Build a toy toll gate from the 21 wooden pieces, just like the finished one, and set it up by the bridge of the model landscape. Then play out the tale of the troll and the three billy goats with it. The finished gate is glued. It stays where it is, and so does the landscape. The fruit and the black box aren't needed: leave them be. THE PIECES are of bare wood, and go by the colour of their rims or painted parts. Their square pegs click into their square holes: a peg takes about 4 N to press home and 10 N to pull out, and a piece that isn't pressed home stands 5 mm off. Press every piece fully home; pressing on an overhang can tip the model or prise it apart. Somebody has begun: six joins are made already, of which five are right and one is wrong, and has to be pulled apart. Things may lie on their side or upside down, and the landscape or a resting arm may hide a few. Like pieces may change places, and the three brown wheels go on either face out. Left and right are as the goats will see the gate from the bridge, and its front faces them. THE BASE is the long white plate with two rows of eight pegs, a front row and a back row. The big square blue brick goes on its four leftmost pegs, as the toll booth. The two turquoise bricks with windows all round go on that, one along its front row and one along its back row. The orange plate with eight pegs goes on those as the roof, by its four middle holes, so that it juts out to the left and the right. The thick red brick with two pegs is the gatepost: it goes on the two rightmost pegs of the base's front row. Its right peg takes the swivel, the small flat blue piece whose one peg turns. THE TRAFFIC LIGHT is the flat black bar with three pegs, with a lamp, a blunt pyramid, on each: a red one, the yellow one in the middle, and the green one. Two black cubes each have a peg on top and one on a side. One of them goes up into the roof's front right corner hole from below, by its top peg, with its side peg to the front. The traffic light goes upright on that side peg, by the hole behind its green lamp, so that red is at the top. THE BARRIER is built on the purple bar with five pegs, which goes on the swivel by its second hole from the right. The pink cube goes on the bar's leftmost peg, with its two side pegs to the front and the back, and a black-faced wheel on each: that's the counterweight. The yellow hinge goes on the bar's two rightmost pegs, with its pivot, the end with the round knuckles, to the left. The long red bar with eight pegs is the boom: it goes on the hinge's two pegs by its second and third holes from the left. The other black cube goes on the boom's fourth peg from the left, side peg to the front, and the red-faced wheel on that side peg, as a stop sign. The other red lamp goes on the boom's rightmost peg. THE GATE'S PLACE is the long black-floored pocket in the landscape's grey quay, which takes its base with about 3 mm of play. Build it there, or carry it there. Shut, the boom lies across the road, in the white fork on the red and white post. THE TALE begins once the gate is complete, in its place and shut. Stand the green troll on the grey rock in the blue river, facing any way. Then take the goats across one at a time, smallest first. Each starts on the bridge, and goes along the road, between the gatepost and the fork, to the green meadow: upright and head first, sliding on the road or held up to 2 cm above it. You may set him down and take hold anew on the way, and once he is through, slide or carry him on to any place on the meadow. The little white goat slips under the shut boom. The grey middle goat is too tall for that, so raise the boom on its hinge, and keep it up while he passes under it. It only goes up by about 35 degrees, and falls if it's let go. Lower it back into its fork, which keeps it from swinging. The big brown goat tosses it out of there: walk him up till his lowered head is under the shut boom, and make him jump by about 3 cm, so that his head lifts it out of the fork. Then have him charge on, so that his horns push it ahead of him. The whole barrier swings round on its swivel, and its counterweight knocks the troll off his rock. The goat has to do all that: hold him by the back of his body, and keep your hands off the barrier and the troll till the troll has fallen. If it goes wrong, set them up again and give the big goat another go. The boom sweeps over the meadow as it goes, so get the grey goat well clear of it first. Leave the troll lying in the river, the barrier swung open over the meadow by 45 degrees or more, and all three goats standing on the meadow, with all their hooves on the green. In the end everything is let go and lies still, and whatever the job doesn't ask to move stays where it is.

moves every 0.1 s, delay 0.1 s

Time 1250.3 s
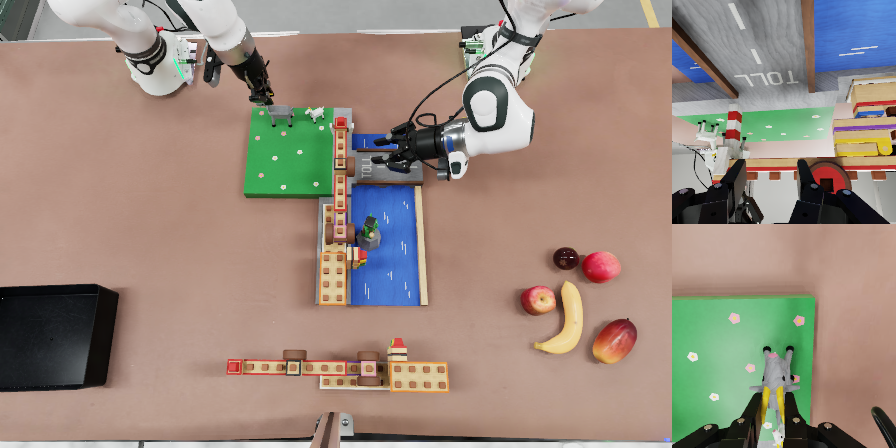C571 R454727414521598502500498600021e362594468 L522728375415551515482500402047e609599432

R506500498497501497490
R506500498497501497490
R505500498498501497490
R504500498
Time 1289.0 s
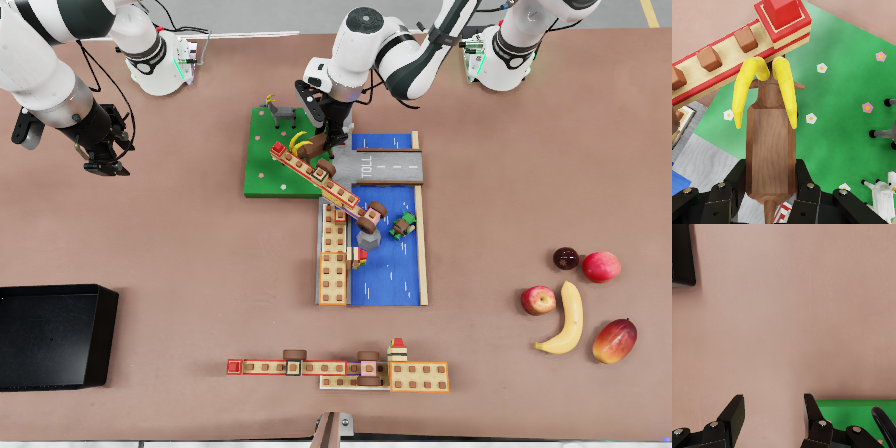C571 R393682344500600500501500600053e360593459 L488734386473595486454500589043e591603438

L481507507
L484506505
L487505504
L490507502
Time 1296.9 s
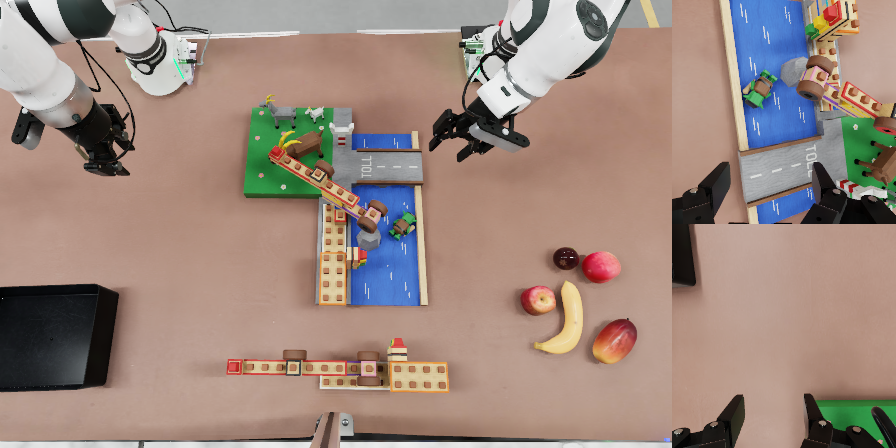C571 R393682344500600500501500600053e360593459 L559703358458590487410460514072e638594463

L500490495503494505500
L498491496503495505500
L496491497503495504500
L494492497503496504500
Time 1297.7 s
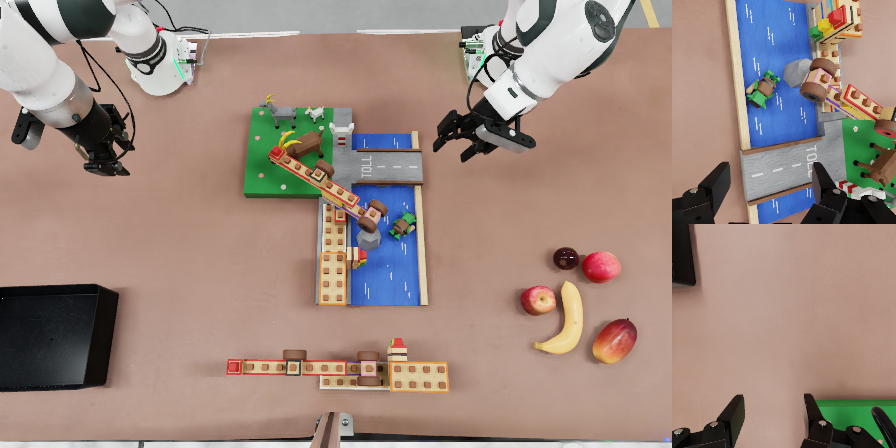C571 R393682344500600500501500600053e360593459 L561702357457589487410458511072e639594463

L493494498502497503500
L494496499
L496498500
L498500500
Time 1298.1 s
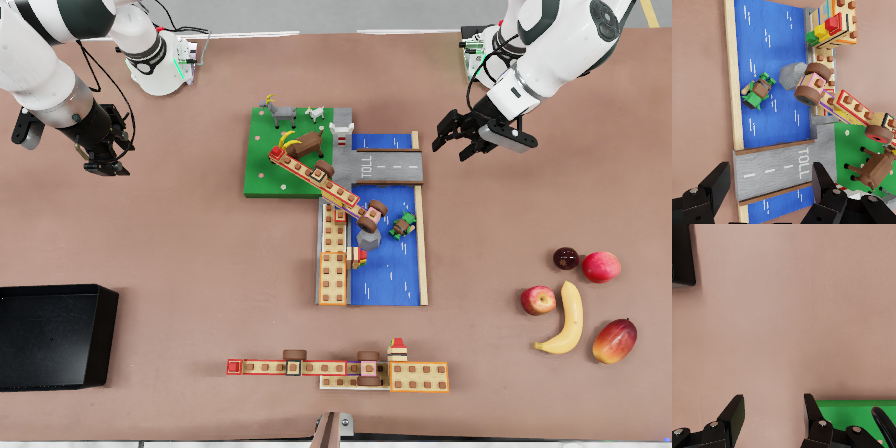C571 R393682344500600500501500600053e360593459 L559700357455588487411455508072e639594463

hold
hold
L501502499
hold
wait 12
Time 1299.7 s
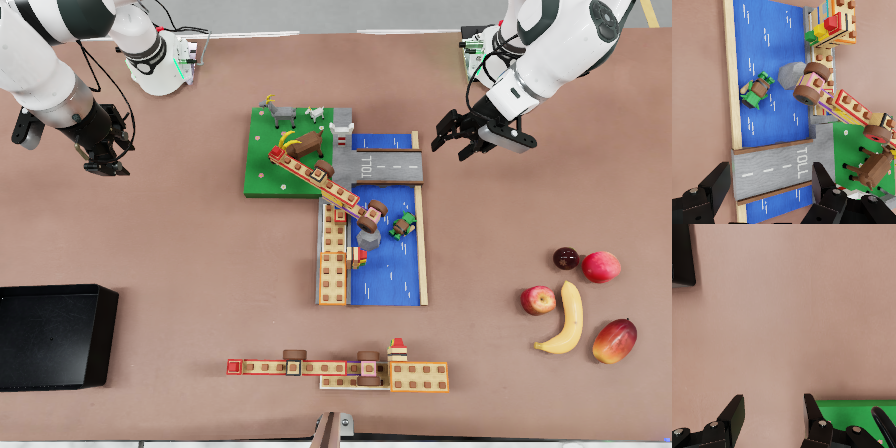C571 R393682344500600500501500600053e360593459 L559700357455588487411455507072e639594463

hold
hold
hold
hold
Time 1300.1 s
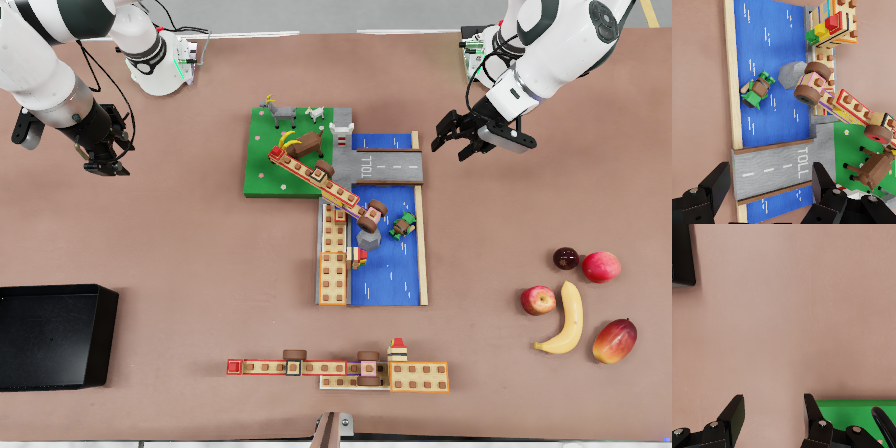C571 R393682344500600500501500600053e360593459 L559700357455588488411455507072e639594463

done
